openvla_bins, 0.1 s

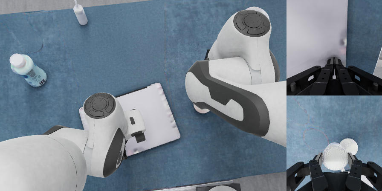R 206 -46 807, 0 28 96, 14 95 -28, 52. L -72 169 847, 6 45 89, 31 84 -45, 1. Camera 900, 0 -28 -96

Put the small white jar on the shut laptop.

126 129 128 128 128 128 36 128 128 129 128 128 128 1
